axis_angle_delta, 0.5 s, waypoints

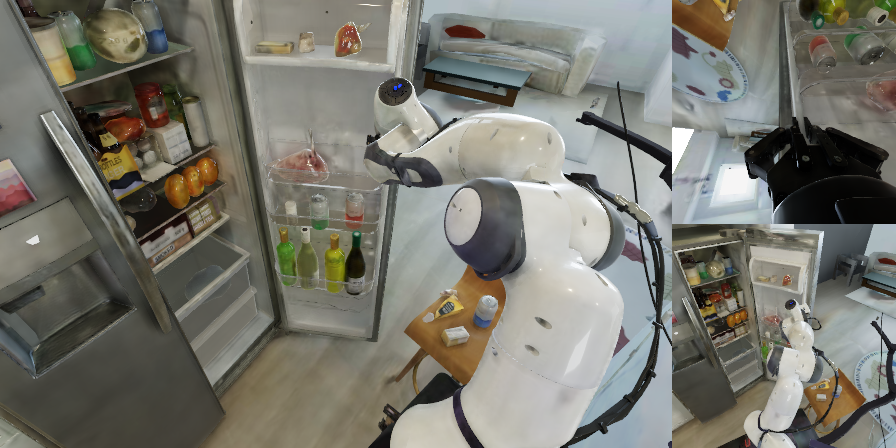R 619 -520 1213, 37 -51 -77, 81 58 1, 16. Camera 33 238 1756, 55 -51 -66, -68 -74 0

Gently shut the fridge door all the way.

position: -4.0 9.7 0.1; rotation: -0.04 0.01 -1.00 12.4; gripper: 0.0
